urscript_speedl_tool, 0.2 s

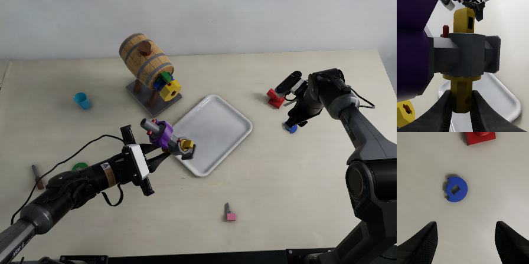R 304 729 418, 13 97 22, 74 -24 62, 58. L -83 630 263, 78 34 53, 30 53 -79, 20. Camera 857, 0 90 44, 100 0 0

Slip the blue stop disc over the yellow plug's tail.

speedl(in_tool([-0.011, -0.011, 0.082, 0.36, -0.28, 0.53]), a=5) # right
rq_move(106) # right
speedl(in_tool([0.000, 0.000, 0.000, 0.00, 0.00, 0.00]), a=5) # left
rq_move(235) # left
